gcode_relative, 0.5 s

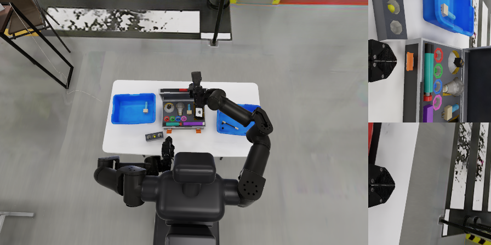R 631 0 274, 70 15 -70, 20 -98 0, 0. L 321 145 66, 82 5 -57, 6 -100 0, 0. Camera 26 19 1330, 31 2 -95, 5 -100 0

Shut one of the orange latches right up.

T1 G91 G1 X-68.4 Y-4.5 Z-19.4 A-0.1 B0.6 C-0.3 S0.0
